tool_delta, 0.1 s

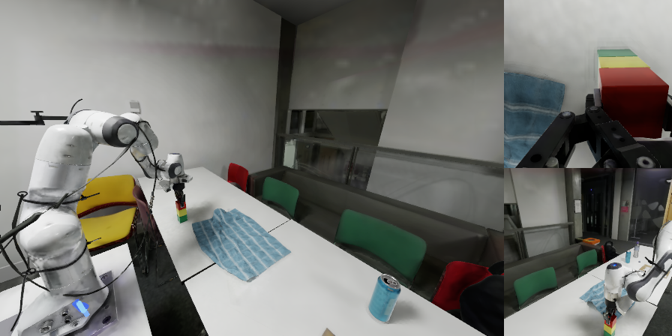R -455 581 970, 0 100 0, -67 0 74, 50. Camera 708, 1 31 95, 100 -3 0

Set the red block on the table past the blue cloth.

R500500500500500500460
